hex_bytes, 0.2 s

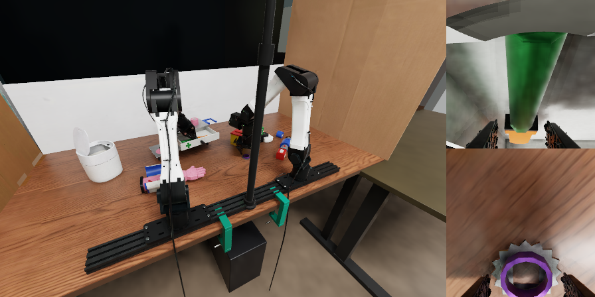R 124 507 794, 5 98 17, 95 0 -32, 46. L -147 409 800, 45 86 22, -46 1 89, 28. Camera 528, 0 51 86, 100 0 0

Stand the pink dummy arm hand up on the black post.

80080080080080080085477884471B7A47E1836B5A
